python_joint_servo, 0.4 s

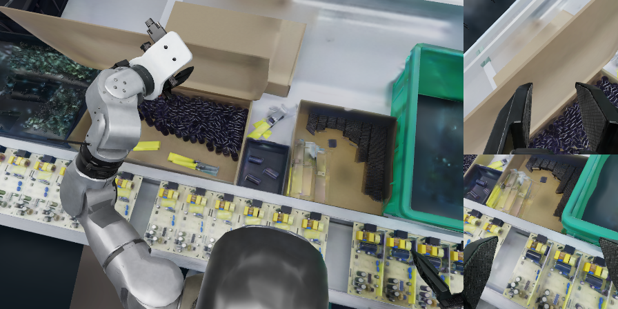R joints 37 -63 -97 -34 64 84 58, 161 -275 249, 72 34 -61, 38 -92 -6, 82. L joints -74 68 -14 -7 -13 70 -56, 388 199 307, 82 -29 -49, -53 -71 -46, 34. Camera 50 34 766, 36 9 -93, 22 -98 -1
right.servo_j([0.648, -1.104, -1.698, -0.592, 1.124, 1.458, 1.020])
right.gripper.move(0.082)
left.servo_j([-1.295, 1.183, -0.236, -0.120, -0.235, 1.218, -0.982])
left.gripper.move(0.034)

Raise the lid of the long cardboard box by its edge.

left.servo_j([-1.453, 1.156, -0.503, 0.066, -0.132, 1.099, -0.980])
left.gripper.move(0.025)
